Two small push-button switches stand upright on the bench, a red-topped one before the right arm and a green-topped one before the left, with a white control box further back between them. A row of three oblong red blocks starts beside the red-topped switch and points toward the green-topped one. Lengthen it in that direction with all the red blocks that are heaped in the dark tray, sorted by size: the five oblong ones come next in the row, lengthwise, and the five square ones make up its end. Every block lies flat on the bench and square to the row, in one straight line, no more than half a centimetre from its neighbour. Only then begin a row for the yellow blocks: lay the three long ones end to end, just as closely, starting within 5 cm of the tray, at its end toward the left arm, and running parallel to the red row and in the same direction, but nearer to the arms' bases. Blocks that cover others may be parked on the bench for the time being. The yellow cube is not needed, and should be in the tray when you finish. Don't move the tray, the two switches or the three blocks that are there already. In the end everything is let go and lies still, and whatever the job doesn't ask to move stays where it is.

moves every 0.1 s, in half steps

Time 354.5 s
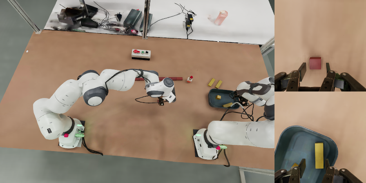C567 R700773351500600500529500404048e648626284 L550789356500600499503499400047e440676335

L496500500
L496504500
L494504499
L495504498
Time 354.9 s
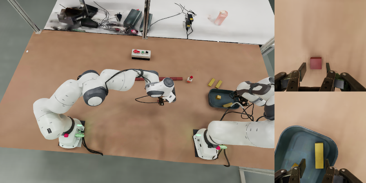C567 R700773351500600500529500404048e648626284 L550789356500600500503500400047e440676335

L495502498
L496502498
hold
hold
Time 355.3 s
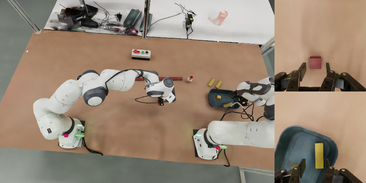C567 R700773351500600500529500404048e648626284 L549789356499600500503500400047e440676335

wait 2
L504504502
L507512503
L507524505
L507532505
L507534503
L510534502
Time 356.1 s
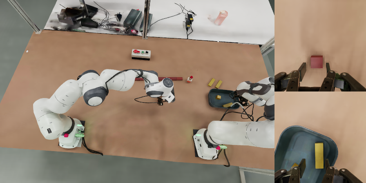C567 R700773351500600500529500404048e648626284 L548791357499600500504500400047e441676335

L509526500
L505518498
L508512497
L507510499
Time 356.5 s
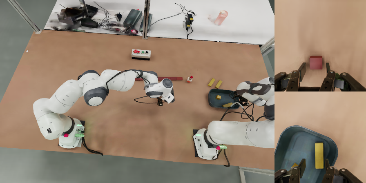C567 R700773351500600500529500404048e648626284 L548793356499600500503500400047e441677336

L509508500
L508508501
L508508501
L508506501
L506508501
L506508501
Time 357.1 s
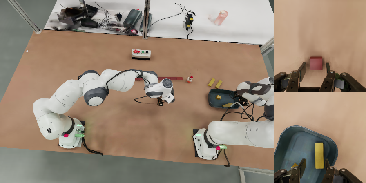C567 R700773351500600500529500404048e648626284 L548793356499600500503500400047e441677336

L504508500
L504506500
L504504500
hold
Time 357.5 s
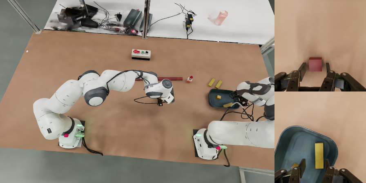C567 R700773351500600500529500404048e648626284 L548794356500600500503500400047e441677336

L504498502
L504498502
L504498502
L504498502
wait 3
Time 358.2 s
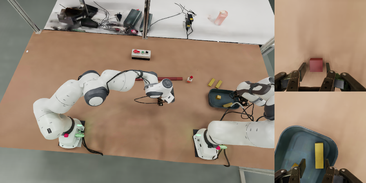C567 R700773351500600500529500404048e648626284 L549794357500600500503500400047e441677336

hold
hold
hold
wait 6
R504506502
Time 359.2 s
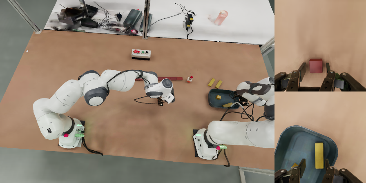C567 R700773351500600500529500404048e648626284 L549794356500600499503499400047e441678336

R507510503
R509516504498500499500
R511518505
R513524506496500498500
R513530506495500498500
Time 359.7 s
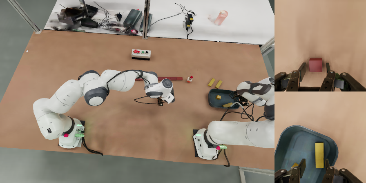C567 R700773351499600500529501404048e648626284 L549794356500600499503499400047e441678336

R515534506493500497500
R517538505491500496500
R521540507489500495500
R523538508490500493500
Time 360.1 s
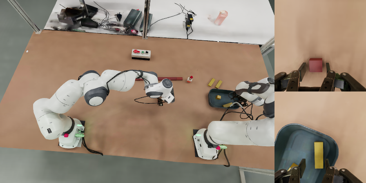C567 R700776351499600498529499404048e648627287 L549794356500600499503499400047e441678336

R524538510490502493500
R524538510490502493500
R521538511490502493500
R521538511490502493500
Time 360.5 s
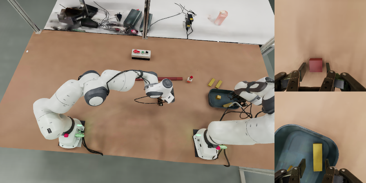C567 R700778350500600495530496405048e649627291 L549794356500600499503499400047e441678336

R519540511490504493500
R518540510490504493500
R518540510490504493500
R518540510492504494500
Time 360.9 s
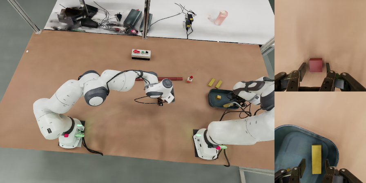C567 R701781350501600493530493405048e649628295 L549794356500600499503499400047e441678336

R517540512492504494500
R515540511492504494500
R516540509492502494500
R516540509492502494500
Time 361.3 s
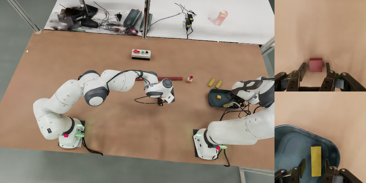C567 R701783350501600491530491405048e650629299 L549794356500600499503499400047e441678336

R516540509493502495500
R516542509496502494500
R516540509496502494500
R515542506495502496500
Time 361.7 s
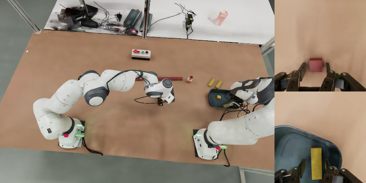C567 R701786350502600490529490405048e650630302 L549794356500600499503499400047e441678336

R514542504495500496500
R515542505
R517540505
R518538504
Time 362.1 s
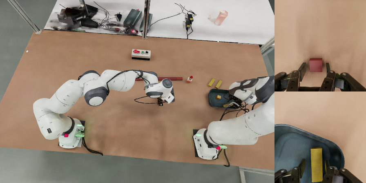C567 R701788350502599490529490405048e650631305 L549794356500600499503499400047e441678336

R514532502
R509524500
R509522500
R510520502
R510520502
R510520502
R510520502
R510520502
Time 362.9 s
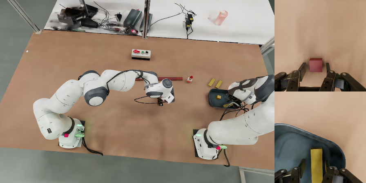C567 R701789350502599489529489405048e650631307 L549794356500600499503499400047e441678336

R511520500
R509516500
R509510500
R505504502
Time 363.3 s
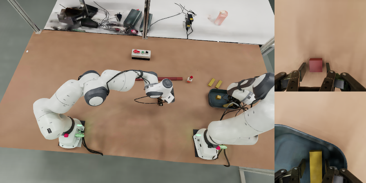C567 R702792350504599488529487405048e651633310 L549794356500600499503499400047e441678336

R503498503
R501496503
R497496501
R496496498
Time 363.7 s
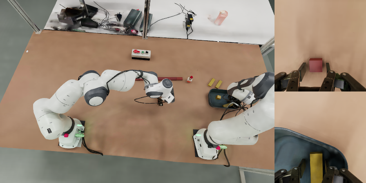C567 R702792350504599488529487405048e651633311 L549794356500600499503499400047e441678336

R496496498
R496496500
R496496500
R496496500
R496496500
R496496500
R496496500
R496496498
R496496498
R496496498
R496496498
R496496498 L500500500502500501460
R496496498 L500500500502500501460
R496498498 L500500500502500501460
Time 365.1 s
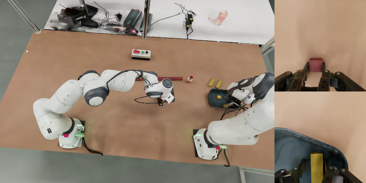C567 R702792351504599488529488405048e651633311 L549794356500600500503500400029e441678336

R495498496 L500500500500500500470
R495500496 L501500498500500500473
R495500496 L501500498500500500473
R497500497 L501500498500500500473
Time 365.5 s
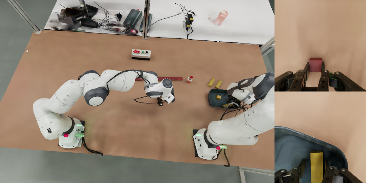C567 R702792350504599488529488405048e651633310 L549794357500600500503500400028e441678336

hold
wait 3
L496484500
L492468499
L483440504
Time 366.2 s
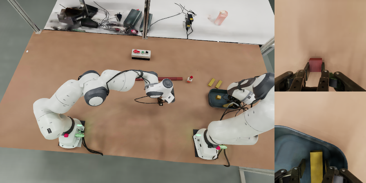C567 R702792350503599488529488405048e651632310 L549792356500600500503500400028e440676336

L473418506
L438420527
L401430546
L355456567
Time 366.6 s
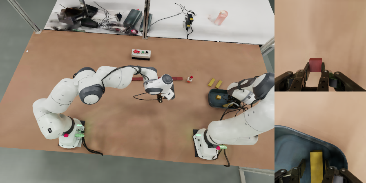C567 R702792350503599488529488405048e651632310 L544782362499600502503502400028e436669337

L324474578
L309490578495500498490
L302496573495500496490
L303498566493500495490
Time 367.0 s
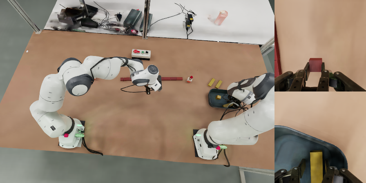C567 R702792350503599488529488405048e651632310 L520781378497600502502502400028e422656342

L307496562493500495490
L311494561493498495490
L315494563496498494490
L319494565496498494490
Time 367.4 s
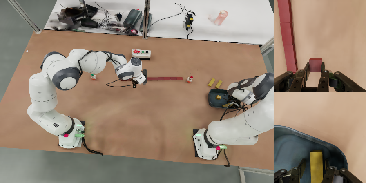C567 R702792350503599488529488405048e651632310 L493781391497600501501501400028e408647344

L320494567497498492490
L324502567499498493490
L329508567499496493490
L356520555499496493490
